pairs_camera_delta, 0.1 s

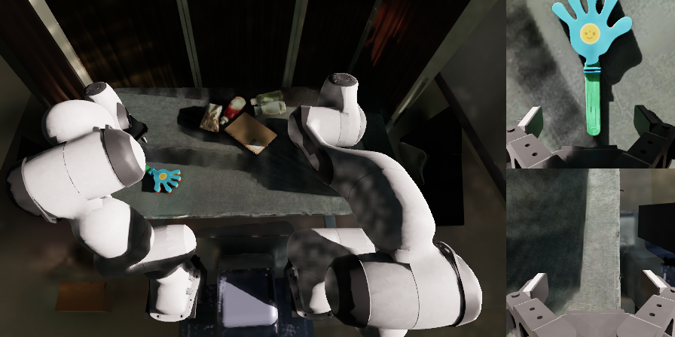R 210 -35 971, -2 55 83, 1 83 -55, 85. L -455 -75 1126, 2 48 87, -50 76 -41, 85. Camera 1104, 0 -50 -86

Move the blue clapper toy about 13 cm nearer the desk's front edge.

L: position x=-3 y=+2 z=+1 rotation rx=-1.4 ry=-1.7 rz=-0.2 grip=+1
